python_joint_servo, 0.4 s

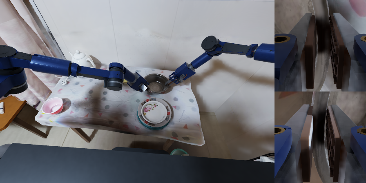R joints -10 58 -58 -45 -53 19, 579 -161 73, 0 58 -82, 1 82 58, 8. L joints 11 73 -82 -58 40 46, 529 -21 71, 37 -44 -82, -53 63 -57, 9. Torso joints 30. Base. Head 4 51. Camera 21 6 671, 62 5 -78, 7 -100 0
right.servo_j([-0.177, 1.004, -1.005, -0.782, -0.925, 0.334])
right.gripper.move(0.008)
left.servo_j([0.184, 1.273, -1.432, -1.017, 0.696, 0.796])
left.gripper.move(0.009)
torso.move(0.030)
base.move(0.000, 0.000, 0.000)
head.move(0.070, 0.889)

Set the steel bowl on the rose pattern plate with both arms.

right.servo_j([-0.149, 0.936, -1.118, -0.806, -0.912, 0.396])
right.gripper.move(0.001)
left.servo_j([0.147, 1.235, -1.509, -1.023, 0.731, 0.759])
left.gripper.move(0.002)
head.move(0.068, 0.887)
